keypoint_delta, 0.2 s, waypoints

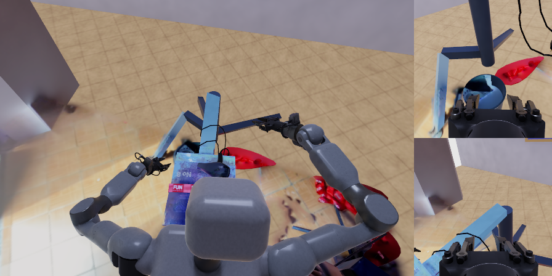R 250 968 762, -57 50 65, 79 15 59, 40. L -248 1349 735, 42 67 61, 77 9 -63, 53. Camera 1193, 0 83 56, 100 0 0

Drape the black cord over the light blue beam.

R500500500496499497503501503 L477455481507493505493495507
